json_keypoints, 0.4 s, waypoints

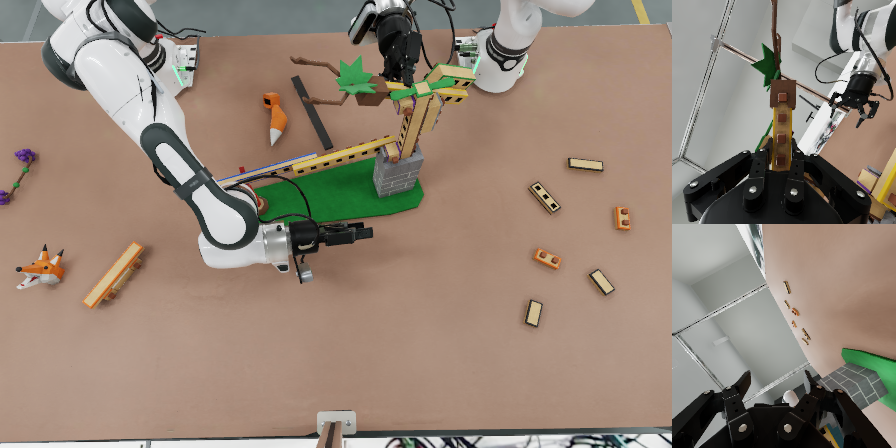R 574 90 208, -14 98 -10, -47 -16 -87, 83. L 341 162 388, 100 4 7, 8 -44 -89, 31. Camera 867 30 1046, -34 -1 -94, 2 100 -2
{"right": {"points": [591.2, -28.0, 220.2, 598.3, 98.3, 252.3, 550.3, 81.9, 162.9]}, "left": {"points": [221.0, 157.6, 379.6, 342.7, 150.9, 365.3, 338.5, 173.5, 411.3]}}

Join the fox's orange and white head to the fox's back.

{"right": {"points": [618.1, -82.6, 209.1, 637.6, 44.0, 234.2, 602.6, 26.4, 139.0]}, "left": {"points": [220.9, 156.3, 376.2, 341.3, 156.9, 378.3, 339.3, 166.2, 395.9]}}
